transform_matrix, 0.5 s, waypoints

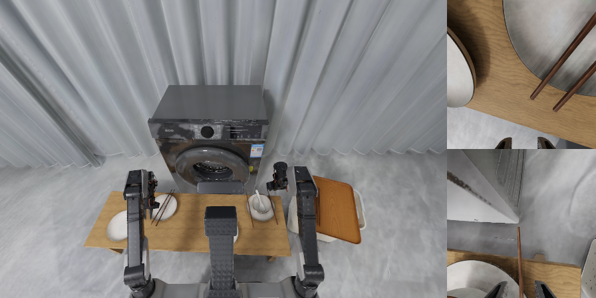R 433 -306 396, 16 14 -98, 7 -99 -13, 18. L 271 432 406, -57 13 -81, 11 -97 -23, 16. Camera -90 -29 1393, 66 2 -75, 0 -100 -3
right matrix: 0.984 0.073 0.161 0.433 0.049 -0.988 0.144 -0.306 0.169 -0.134 -0.976 0.396; gripper: 0.018
left matrix: 0.813 0.107 -0.572 0.271 0.216 -0.968 0.126 0.432 -0.540 -0.226 -0.810 0.406; gripper: 0.016

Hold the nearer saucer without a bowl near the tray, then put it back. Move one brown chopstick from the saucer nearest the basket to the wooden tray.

right matrix: 0.984 0.065 0.166 0.434 0.042 -0.989 0.138 -0.305 0.173 -0.129 -0.976 0.396; gripper: 0.019
left matrix: 0.896 -0.092 -0.434 0.296 0.107 -0.904 0.413 0.375 -0.430 -0.416 -0.801 0.407
